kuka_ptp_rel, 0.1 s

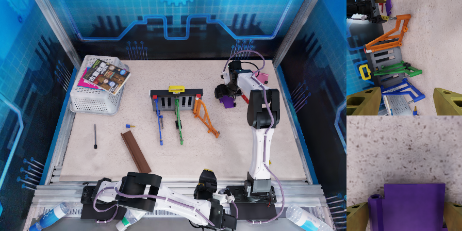R joints 3 135 105 -44 -4 -6, 511 -262 15, 26 10 -96, 17 -98 -5, 71. L joints -103 127 93 -69 -66 -9, 54 -105 122, 91 -13 -40, -38 15 -91, 51. Camera -151 12 970, 49 1 -87, 0 -100 -1

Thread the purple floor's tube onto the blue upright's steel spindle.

R: PTP_REL {A1 0.04, A2 -0.85, A3 0.90, A4 -2.04, A5 0.05, A6 0.32}
R: GRIP(57.6)
L: PTP_REL {A1 0.29, A2 -0.02, A3 -0.21, A4 0.47, A5 0.00, A6 0.37}
